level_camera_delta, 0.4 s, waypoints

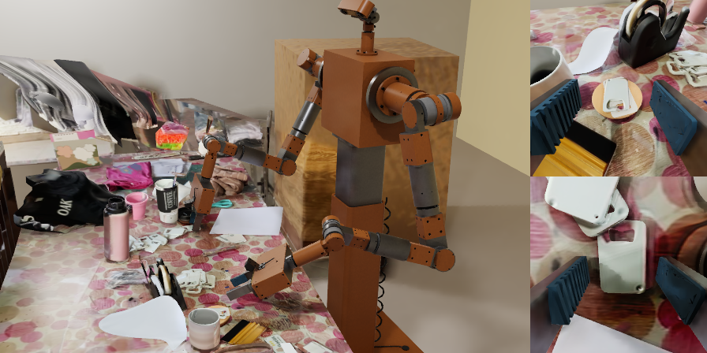R -248 886 1943, -26 96 -7, -28 0 96, 58. L -78 806 1369, -87 49 8, 9 0 100, 57. Camera 904, 0 34 94, 100 0 0

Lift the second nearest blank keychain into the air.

R500504500500501499501 L499503503500500499501
